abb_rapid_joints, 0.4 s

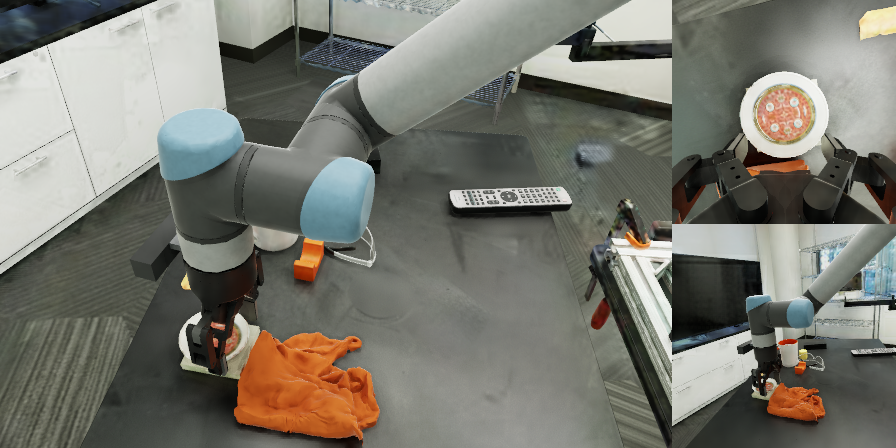R joints -193 -58 100 -131 -90 2, 631 -5 32, 0 0 -100, -25 -97 0, 77. Camera 487 404 577, 4 -76 -65, -100 -6 1
MoveAbsJ [-192.7,-58.4,99.9,-131.4,-90.0,1.9], vmax, fine, tool0;
g_MoveTo 77.5;

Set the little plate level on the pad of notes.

MoveAbsJ [-192.7,-58.3,100.1,-131.6,-90.0,2.0], vmax, fine, tool0;
g_MoveTo 67.6;
